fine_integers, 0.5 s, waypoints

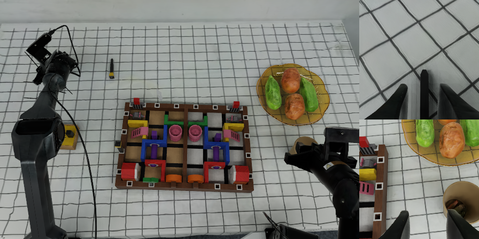R 206 -324 240, 67 -8 -74, -11 -99 1, 28. L 590 429 38, 41 55 -73, 80 -59 0, 23. Camera 0 -2 866, 42 -3 -91, -4 -100 2
20553,-32382,24004,28846,-1496,11116,2779,58980,42941,3757,-23592,-11899,-9401,2265

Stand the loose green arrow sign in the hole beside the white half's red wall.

20542,-32438,24002,28880,-1479,11137,2818,60663,44431,1485,-23557,-11936,-9329,2166
